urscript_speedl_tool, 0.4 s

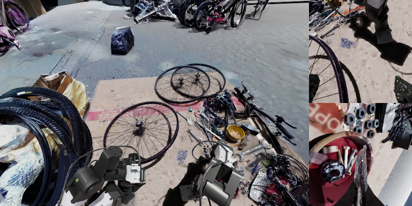R 391 816 179, 45 75 -49, 52 -66 -54, 6. L -66 619 176, 76 62 20, -1 31 -95, 93. Camera 894, -2 72 69, 100 2 0

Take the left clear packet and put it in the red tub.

speedl(in_tool([0.000, 0.001, 0.002, 0.01, -0.01, -0.01]), a=5) # right
rq_move(194) # right
speedl(in_tool([0.000, 0.001, 0.001, 0.00, 0.00, 0.00]), a=5) # left
rq_move(0) # left
